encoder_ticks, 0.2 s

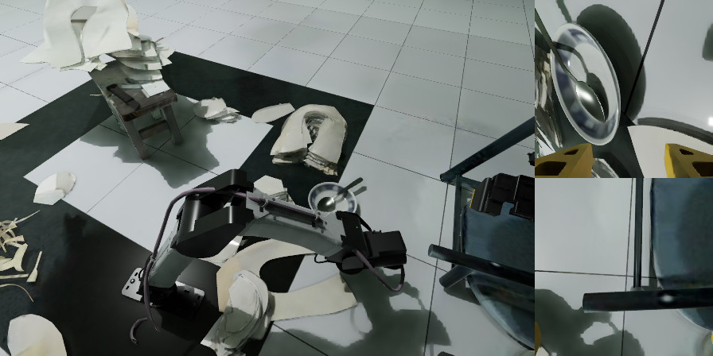R joints -4 73 95 -84 1 2, 259 -330 298, 46 -5 -89, -10 -99 0, 93. L joints -70 122 91 -45 -43 16, 264 -71 75, 71 8 -70, -69 -14 -71, 39. Camera -116 -7 701, 61 21 -77, 32 -95 -1
2000,2881,3126,1088,2061,2066,93,1254,3436,3085,1532,1556,2232,39

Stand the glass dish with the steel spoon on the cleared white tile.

2000,2881,3126,1088,2061,2066,93,1262,3453,3077,1533,1503,2243,38
